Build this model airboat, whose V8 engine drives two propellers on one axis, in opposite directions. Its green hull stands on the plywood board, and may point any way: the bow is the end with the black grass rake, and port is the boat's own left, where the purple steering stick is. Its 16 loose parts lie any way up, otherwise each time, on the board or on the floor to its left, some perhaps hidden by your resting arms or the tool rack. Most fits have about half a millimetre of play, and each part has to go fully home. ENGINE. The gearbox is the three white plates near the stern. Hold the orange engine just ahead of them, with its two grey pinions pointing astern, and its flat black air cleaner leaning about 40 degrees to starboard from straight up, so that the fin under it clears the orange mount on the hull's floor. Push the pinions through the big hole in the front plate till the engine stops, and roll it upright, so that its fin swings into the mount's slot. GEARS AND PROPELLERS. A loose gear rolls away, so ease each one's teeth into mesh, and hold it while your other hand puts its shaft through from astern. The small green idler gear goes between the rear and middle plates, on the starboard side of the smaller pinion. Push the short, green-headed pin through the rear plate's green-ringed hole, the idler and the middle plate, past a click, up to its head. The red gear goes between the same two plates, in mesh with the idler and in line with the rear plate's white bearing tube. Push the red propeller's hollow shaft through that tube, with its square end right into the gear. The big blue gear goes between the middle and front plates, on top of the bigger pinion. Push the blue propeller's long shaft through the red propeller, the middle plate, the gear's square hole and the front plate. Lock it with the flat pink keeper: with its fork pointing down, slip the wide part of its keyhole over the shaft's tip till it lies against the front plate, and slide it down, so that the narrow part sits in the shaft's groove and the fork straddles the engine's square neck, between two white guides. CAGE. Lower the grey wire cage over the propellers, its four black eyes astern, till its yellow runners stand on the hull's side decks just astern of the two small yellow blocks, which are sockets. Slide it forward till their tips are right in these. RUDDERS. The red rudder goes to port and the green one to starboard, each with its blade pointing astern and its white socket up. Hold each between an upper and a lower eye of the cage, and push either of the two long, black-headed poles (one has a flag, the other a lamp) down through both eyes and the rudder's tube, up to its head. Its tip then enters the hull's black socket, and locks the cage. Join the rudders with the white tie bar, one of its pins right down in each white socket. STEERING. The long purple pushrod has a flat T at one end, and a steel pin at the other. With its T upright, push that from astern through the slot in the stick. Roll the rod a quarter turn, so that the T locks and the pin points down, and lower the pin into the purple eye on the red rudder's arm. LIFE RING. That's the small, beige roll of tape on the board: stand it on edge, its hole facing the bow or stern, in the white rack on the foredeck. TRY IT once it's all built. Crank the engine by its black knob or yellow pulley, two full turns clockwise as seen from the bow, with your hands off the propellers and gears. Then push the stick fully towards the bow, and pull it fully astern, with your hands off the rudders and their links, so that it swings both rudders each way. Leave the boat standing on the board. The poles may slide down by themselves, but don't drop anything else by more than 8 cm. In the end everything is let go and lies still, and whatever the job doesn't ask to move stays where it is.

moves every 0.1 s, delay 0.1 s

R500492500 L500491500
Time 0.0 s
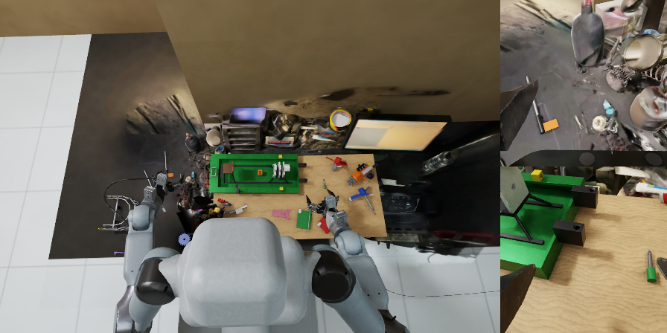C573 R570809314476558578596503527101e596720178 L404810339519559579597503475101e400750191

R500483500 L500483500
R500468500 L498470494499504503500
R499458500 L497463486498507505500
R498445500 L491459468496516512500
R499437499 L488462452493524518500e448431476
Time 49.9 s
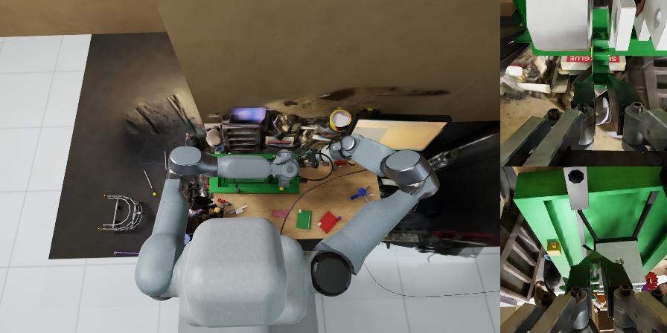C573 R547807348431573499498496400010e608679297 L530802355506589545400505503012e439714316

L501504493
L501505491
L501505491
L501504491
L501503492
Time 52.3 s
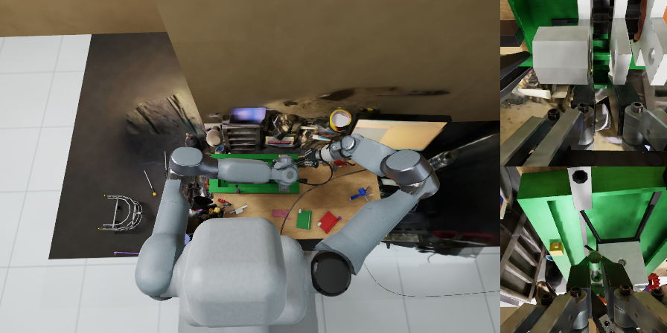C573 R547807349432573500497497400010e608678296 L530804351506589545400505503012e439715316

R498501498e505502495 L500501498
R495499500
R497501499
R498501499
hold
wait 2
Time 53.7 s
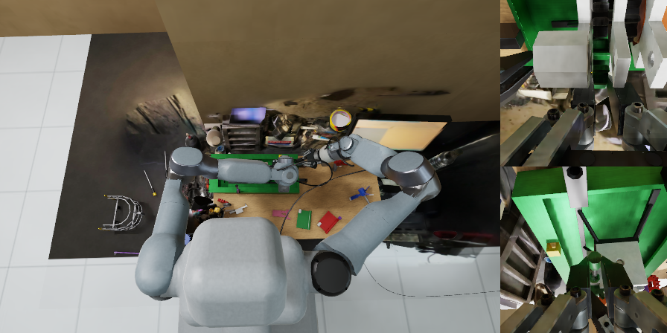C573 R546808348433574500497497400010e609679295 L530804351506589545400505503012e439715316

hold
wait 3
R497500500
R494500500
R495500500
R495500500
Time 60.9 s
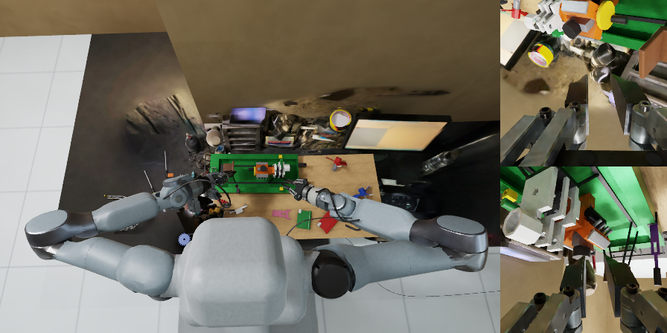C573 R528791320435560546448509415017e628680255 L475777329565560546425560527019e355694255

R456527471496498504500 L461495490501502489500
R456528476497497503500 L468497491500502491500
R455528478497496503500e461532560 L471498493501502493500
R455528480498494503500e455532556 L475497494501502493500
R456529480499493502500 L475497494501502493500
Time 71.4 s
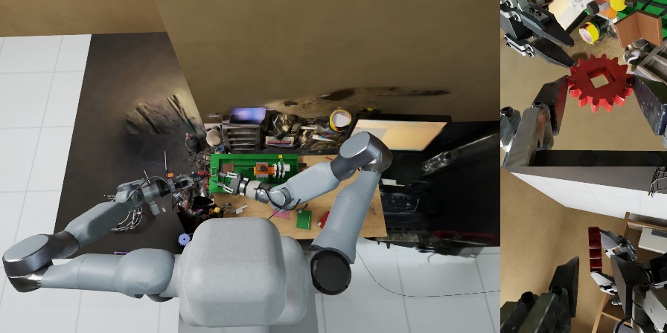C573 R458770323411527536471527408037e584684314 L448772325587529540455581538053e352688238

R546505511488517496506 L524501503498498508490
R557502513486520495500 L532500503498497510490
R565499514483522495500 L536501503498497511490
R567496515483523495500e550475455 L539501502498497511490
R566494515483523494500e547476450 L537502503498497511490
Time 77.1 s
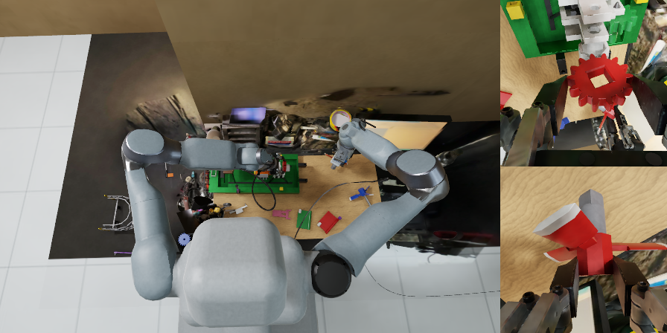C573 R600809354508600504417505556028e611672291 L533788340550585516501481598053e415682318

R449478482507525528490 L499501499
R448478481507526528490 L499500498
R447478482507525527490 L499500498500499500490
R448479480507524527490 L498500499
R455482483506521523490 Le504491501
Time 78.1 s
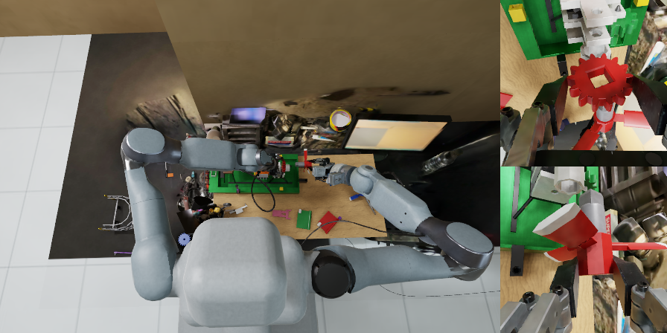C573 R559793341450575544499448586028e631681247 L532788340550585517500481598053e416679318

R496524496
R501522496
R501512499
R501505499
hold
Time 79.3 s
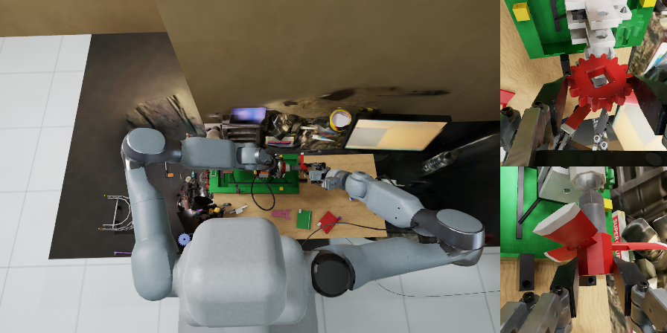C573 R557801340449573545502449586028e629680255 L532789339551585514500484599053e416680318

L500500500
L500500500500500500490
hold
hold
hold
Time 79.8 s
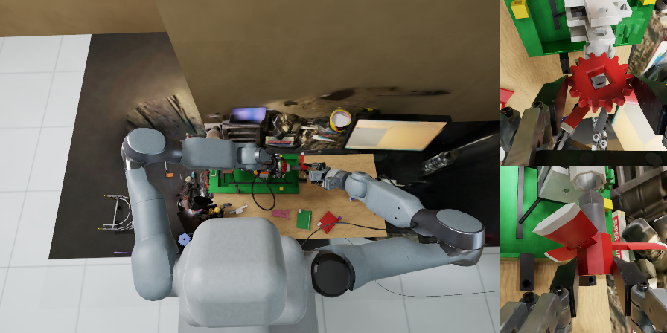C573 R557801340449573545502449586028e629680255 L533789339552585514500484599054e416680318

hold
L498499501500500498490
L497498501500501496490
L496501502500501496490
L497504503499501496490
L498504502
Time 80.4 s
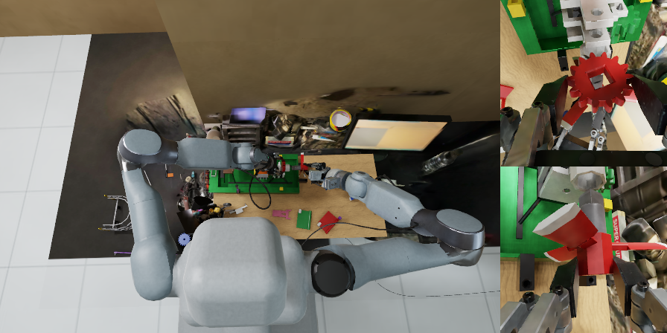C573 R557801340449573545502449586028e629680255 L532789340556582513500484599054e413681317

L498502502
hold
hold
L501499500
L502499500
L502499500
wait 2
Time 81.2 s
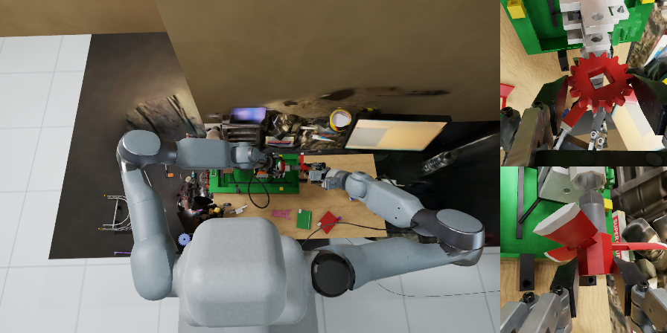C573 R557801340449573545502449586028e629680255 L532790340557581512500485599054e412682317

hold
L501503501
L501506501501500499490
L500507500
L500508498
L500507499e497512499
L500508499e496513498
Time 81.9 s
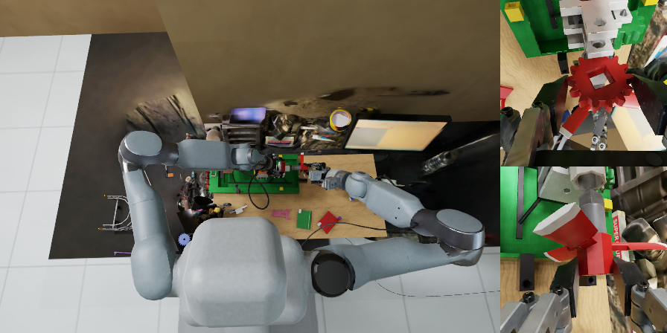C573 R557801340449573545502449586028e629680255 L532792340558581513500484599054e412684317

L500507498
L500507498
L500507499
L500507499
L500507501
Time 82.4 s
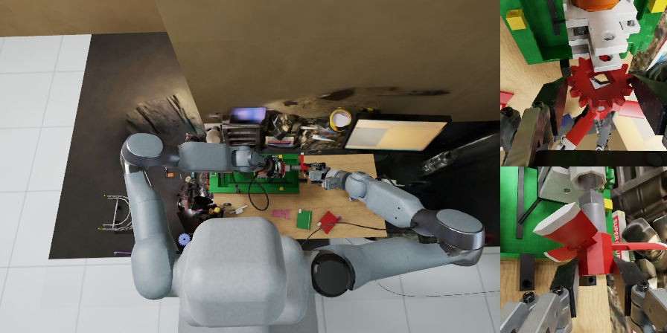C573 R557801340449573545502449586028e629680255 L532796339558581513500484599054e412688317

L500506503e498511498
L500505503e497511498
L500503503
L500502503
L500501502
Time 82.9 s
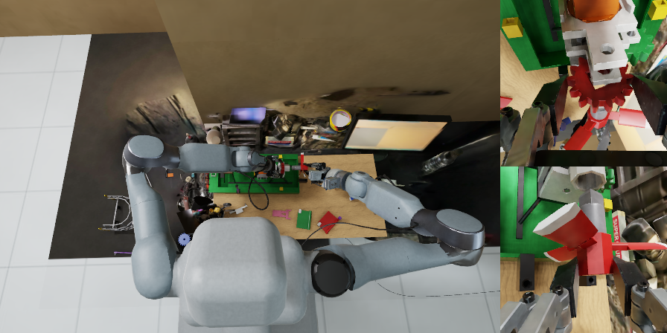C573 R557801340449573545502449586028e629680255 L532798341558581513500484599054e412692317

L500502501
L500502501
hold
Le497505498
Le497505498
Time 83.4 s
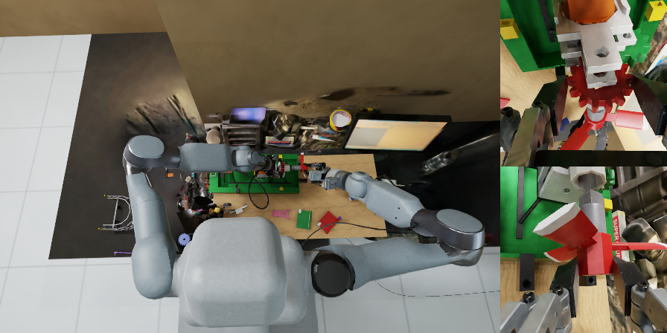C573 R557801340449573545502449586028e629680255 L532799341558581513500484599054e412692317

hold
hold
hold
R495500499498500500490 L500499500500500500507
R491500499496500499490
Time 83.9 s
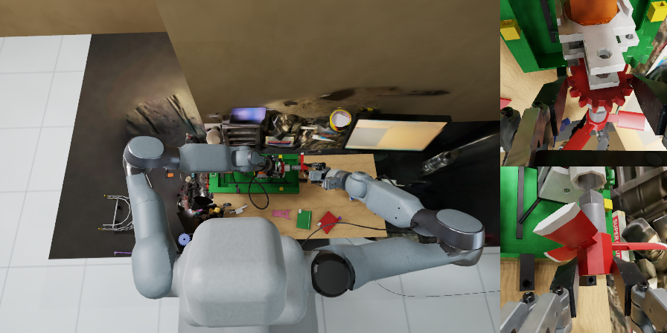C573 R557801340449573545503449586028e629680255 L532799341558581513500484599054e411693316

R492499500
R495497502
R499498501
R499498501
R499498501
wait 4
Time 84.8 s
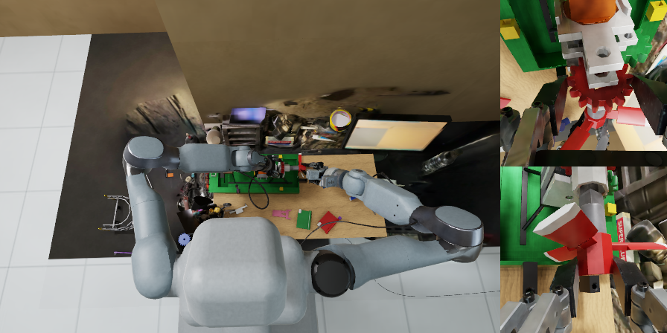C573 R555801340450575543502452588028e629680257 L532799341558580513500484599054e411693316

R497500500
R494500500
R493500500
R493501499
R493501499
R492500499
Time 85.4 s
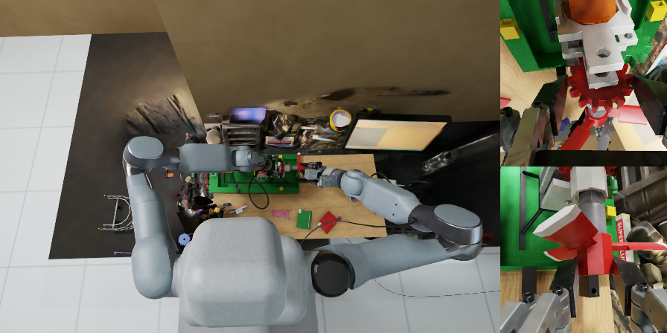C573 R553801340450575543502452588028e628680258 L532799341558581513500484599054e411693316

R492500499
R492500499
R493500499
R493500499
R492500500
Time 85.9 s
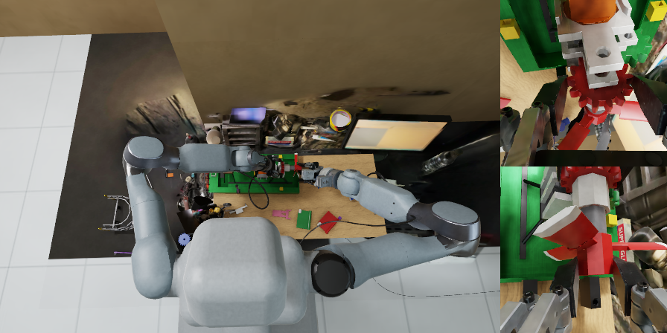C573 R549801340450575543502452588028e628680260 L532799341558581513500484599054e411693316

R492500500
R492500500
R492500499
R493500499
R496500500
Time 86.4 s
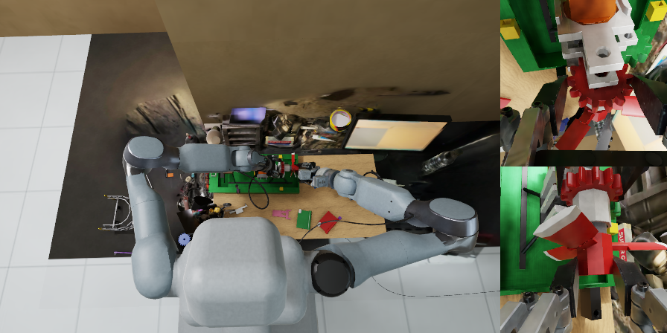C573 R546801340450575543502452588028e627680263 L532799341558581513500484599054e411693316

R498500500
hold
hold
R497500500 L500500500500500500514
R496500500 L500500500500500500507
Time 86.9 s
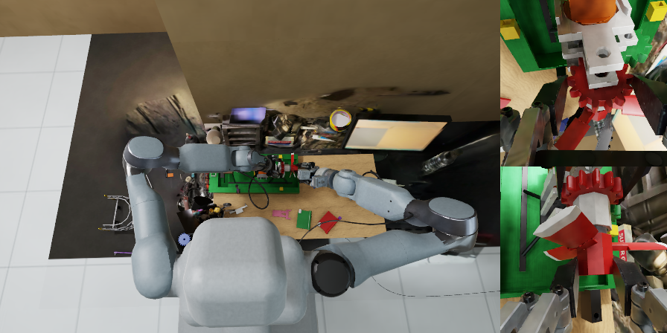C573 R545801340450575543502452588028e627680263 L532799341558581513500484599055e411693316

R496500499
R497500499
R497500500500500499490
R497500500
R497500500 Le497506498
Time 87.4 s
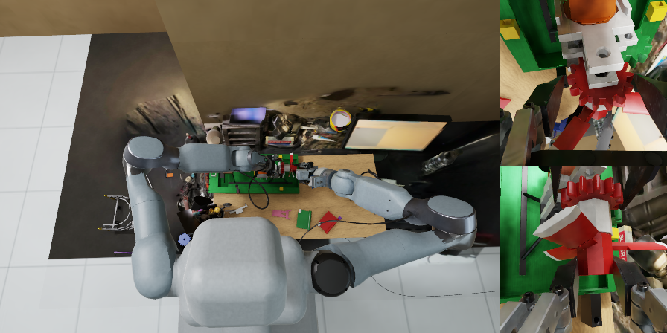C573 R544801340450576543502452588028e627680264 L532799341558581513500484599061e411693316

R500500500
hold
hold
hold
hold
R500500500500500500523 L500500501500500500522
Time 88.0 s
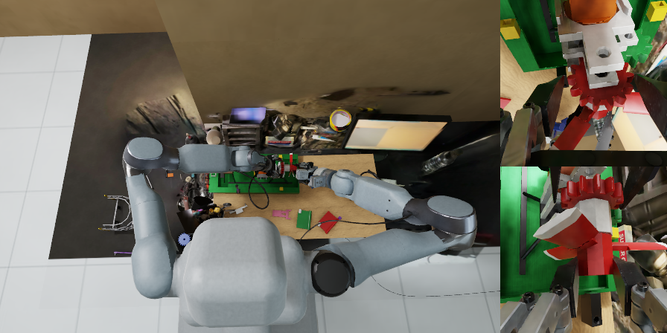C573 R544801340451576543502452588028e627680264 L532799341558580513500484599061e410695316

R500500500500500500523 L499500500500500500522
R500500500500500500518 L499500501500500500515
R500500500500500500505
hold
hold
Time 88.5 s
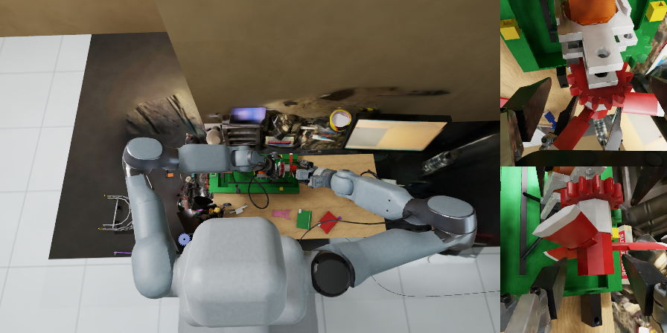C573 R544801340451576543502452588049e627680263 L532799341558580513500484599082e409694315

hold
R503495497 L495492499
R507490494 L490484498
R511485491 L475479496501501499500
R513483489500500499500 L462478492501502498500
R517488491501497495500 L444485493502503497500
R520495492502495492500 L435489494504504495500
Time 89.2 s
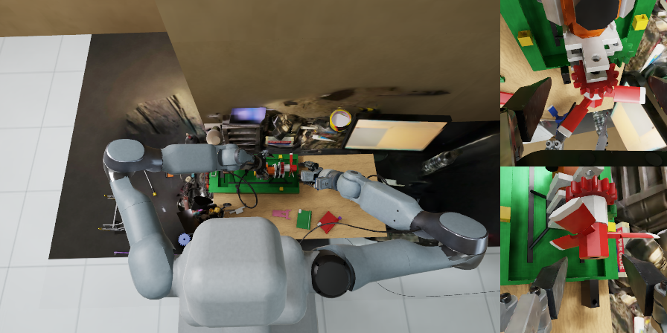C573 R549795336452577542499451587049e630680252 L519791340560579513501482598082e397688309

R522500494503495489500 L428494495503503495500e439492452
R523504494503494487500 L429495493503502495500e444496447
R520504494502496488500 L429497492503500496500
R519503495502498489500 L429500489502500497500
R517503495502498489500 L431505487
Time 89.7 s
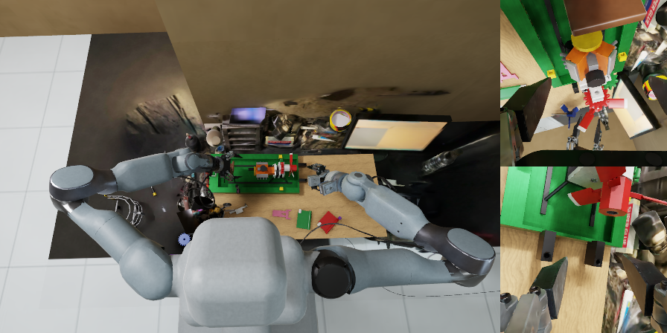C573 R561796333465584542481450584049e631682242 L482788338567572515504475597082e369684285

R517503496502499489500 L431510485498499500500
R529505493502499482500 L431515483497498501500e477506449
R541508489503499475500 L431517484497497502500e481508451
R547509486501498471500 L433520481496497503500
R551512481498496469500 L434520482496497503500
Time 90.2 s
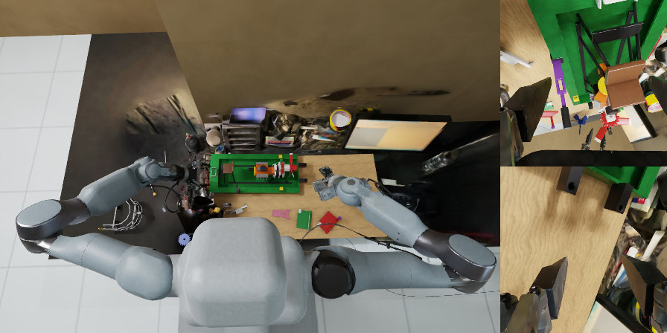C573 R579799330496589545461457581049e631682240 L447794329566574513503479598082e355684260

R547511484494490470500 L434523479495497503500
R543512485489486472500 L433524478495497504500
R539509490487482476500 L435526474495496504500
R536509489485479479500 L437528471495495504500
R533507491483477482500 L446533462493494503500
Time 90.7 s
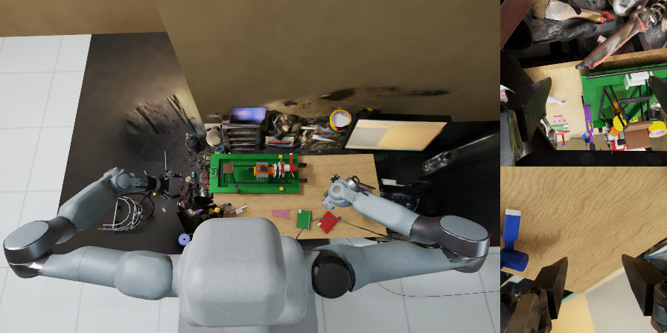C573 R601803323531588535428497569049e630679252 L414806318561578511500487599082e352685246

R529506493482476485500 L453537456493493503500
R527504496482476488500 L469543450493490503500
R526505495481475489500 L481547447493487502500
R524504496480474493500 L493549443494488502500
R523504495479475496500 L497550442495489503500
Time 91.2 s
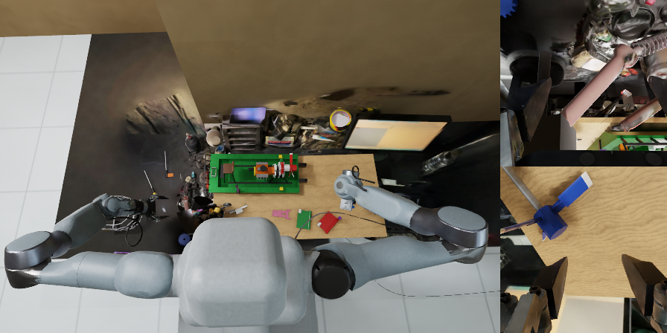C573 R613806320537590521408533523049e628675257 L396826296556582513483497598082e352687241

R523502497479476498500e494483516 L505549441495491503500e502516509
R521502497479476500500e488476527 L509549440496493504500e503522513
R521501498481480500500 L512543447497497504500
R520501496483484500500 L514537452498501503500
R514501498488488500500 L511526468
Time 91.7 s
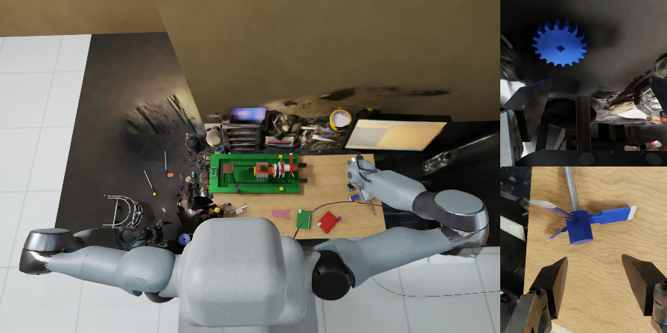C573 R621807318531595501410530469049e624667267 L399850270548586515471499596082e353695247

R512502497491492500500e480479532 L508518476499501501500
R507502497495496500500e484484523 L503508490
R508499500 L501502495
R503500499
hold
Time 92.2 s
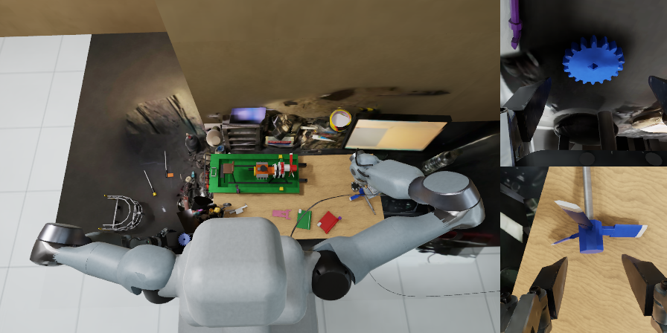C573 R624808318531595494414526457049e619661276 L402856262547587514472499596082e355701252

hold
L503506500
L507512501499500499500
L512521501
L514526503
L511520502
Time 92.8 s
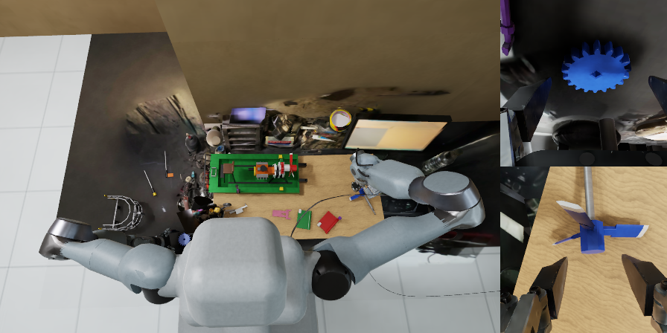C573 R625808318531595494413526457049e619661276 L405862262548587514472500596082e357706255

L506513502
L501507501
L502502502
hold
hold
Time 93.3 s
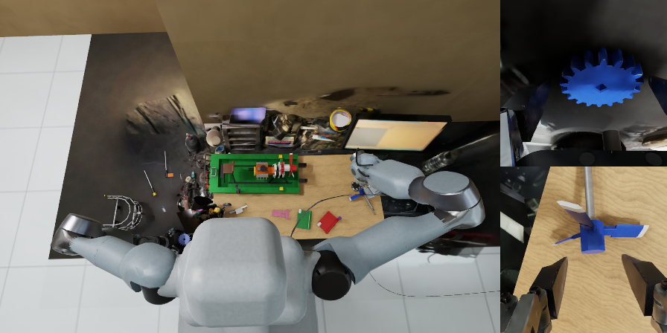C573 R625808318531595494413526457049e619661276 L407867263548587513472501596082e360712259

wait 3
L500500501500500500471
L500500500500501500471
L500500500500501500479
L500500500500500501487
L500500499500500501487
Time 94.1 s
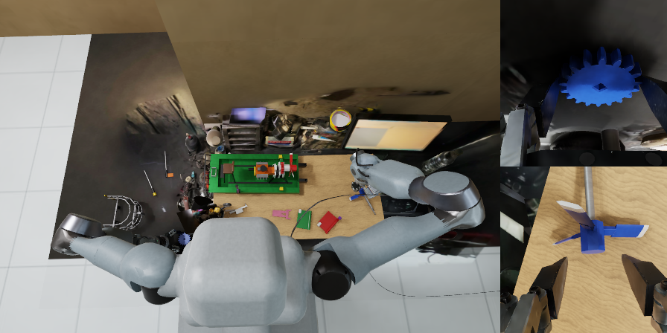C573 R625808318531595494413526457049e619661276 L408867263548587513473500596067e360712259

L500500499500500500487
hold
hold
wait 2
R503508500501500499500
R506516500
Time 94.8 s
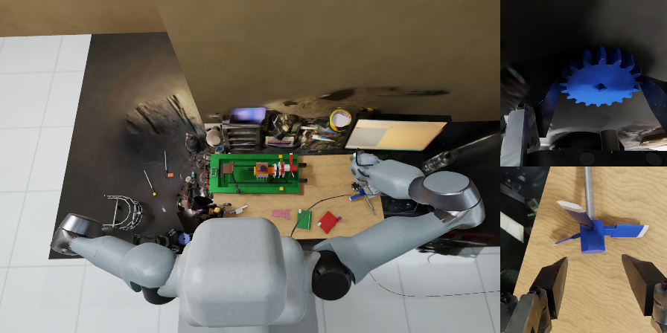C573 R625808318531595495414526457049e618661277 L407867263547587514472500596067e360712259

R508524497e486504525
R509527498501499500500e481505532
R511521497
R508515494
R503506499e492502511
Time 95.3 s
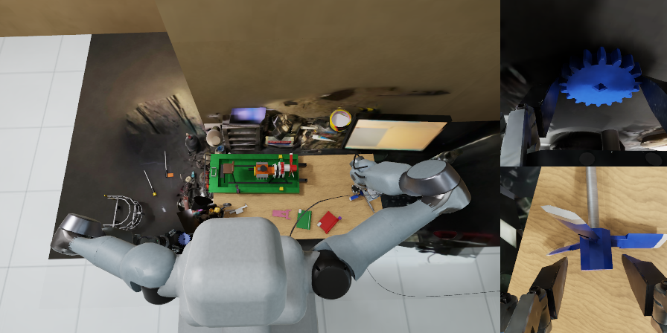C573 R629819317532595497414527457049e614664286 L407867263547587513472500596067e360712259

Re493498509
hold
hold
hold
R499500500499501500462
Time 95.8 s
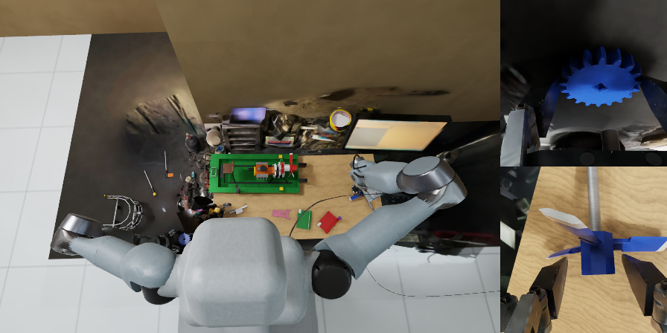C573 R629820317532595497414528457049e612665288 L407867263547587513472500596067e360712259

R499500500499501499462
R499500501500500500473
R499501499500499500487e490495511
R500501499500500500487e489495511
R500500498500500500487
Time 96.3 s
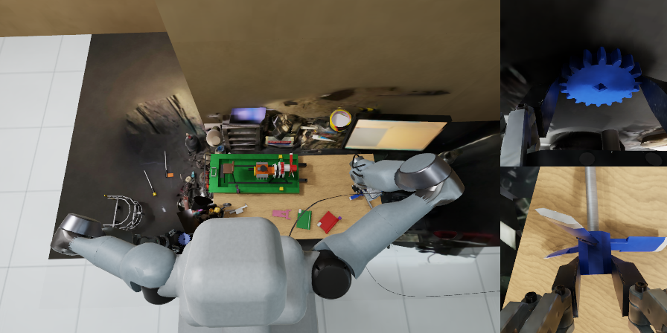C573 R629820318532595496414528457026e610664290 L407867263547587513472500596067e360712259

R500500498
hold
hold
hold
hold
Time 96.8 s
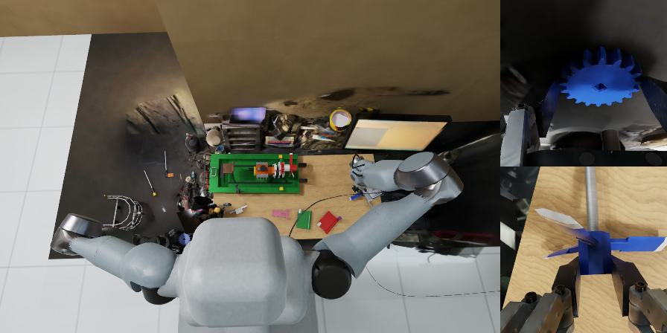C573 R629820317532595496414528457026e610664291 L407867263547587513472500596067e360711259

hold
hold
R500498500 L500491500
R501495499 L500482500
R501491500 L492469506500497500490
R501488501e493487503 L486460512501495499490
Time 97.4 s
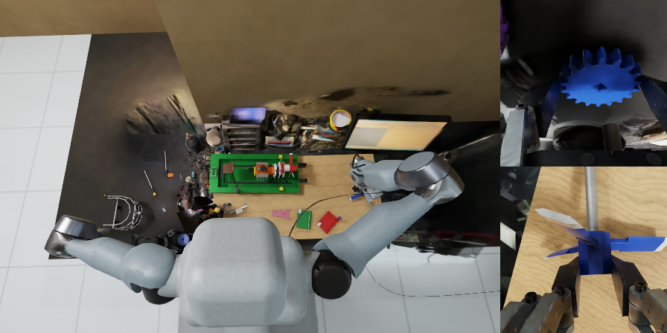C573 R629819317532595496414527457026e609662291 L406862262547587513472501596067e358706256

R500485502e490484504 L472458524502490498490
R501482503 L464460533503486497490
R497483503501505502490 L466465537504487497490
R493484504501509504490 L474469534504489497490
R491489507501512506490e494489501 L482473531504491496490
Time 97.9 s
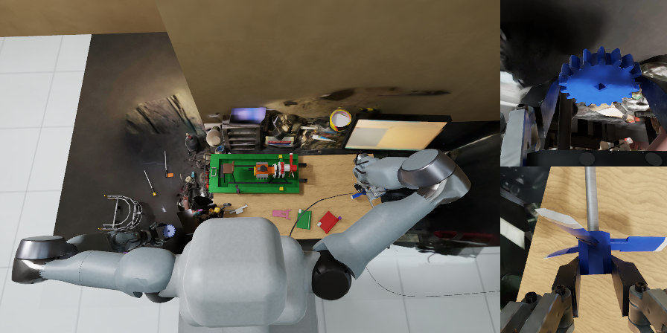C573 R628811317530595495411526462026e607656290 L392843274547585524455500589067e352690240

R489494509501514506490e491493506 L487476528504493496490
R492495512501514505490 L492479525504494496490
R490496510501515507490 L495480524503495496490
R489496511502515507490 L498482521502496496490
R490496511501516507490e493497506 L500482523503496496490
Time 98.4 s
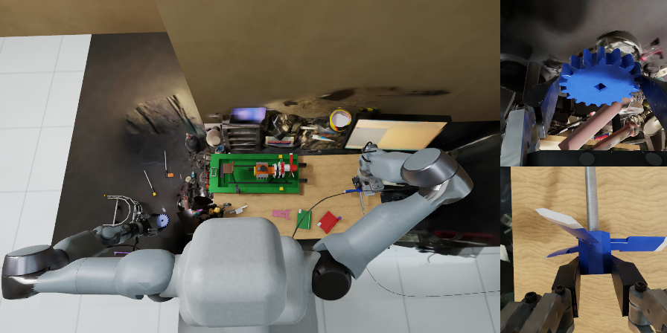C573 R621809319515598490402514487026e607653290 L387832285550580533445501583067e351685233

R488496512501516507490e490496510 L507471533504495492490
R493496511501514505490 L513460545504493488490
R492497507501515506490 L524455552503493486490
R490497508501516507490 L533455550502494485490
R489496510501515507490e494498505 L545458544499495485490
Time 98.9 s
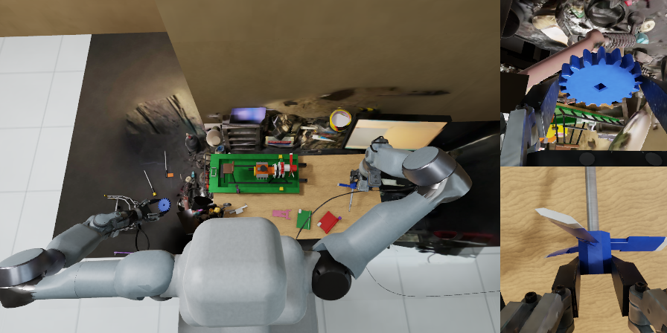C573 R614808323499599489401500517026e606653290 L395816303560569541436510577067e351684230

R489495511501515507490e492497508 L552462538495495486490
R492496508501515506490 L551468530494496488490
R491498506501515507490 L544473523495497491490
R490497507501515507490e500501501 L549472522492497490490
R490496509501515507490e498500503 L557468525490496488490
